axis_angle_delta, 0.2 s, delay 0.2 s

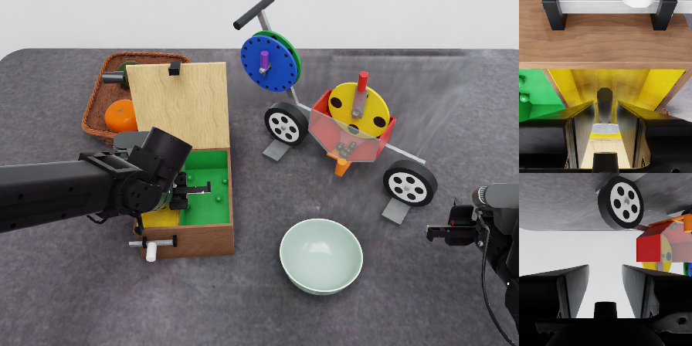R 275 -319 177, 91 0 -42, 0 100 0, 35. L 360 160 85, 60 4 -80, -7 100 -1, 22. Camera -138 0 753, 63 -1 -78, 0 -100 1

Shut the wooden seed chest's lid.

right position: 0.0 0.0 0.0; rotation: -0.24 -0.36 0.90 0.1; gripper: 3.7
left position: 0.1 0.3 0.2; rotation: 0.29 -0.80 0.53 0.9; gripper: 2.4
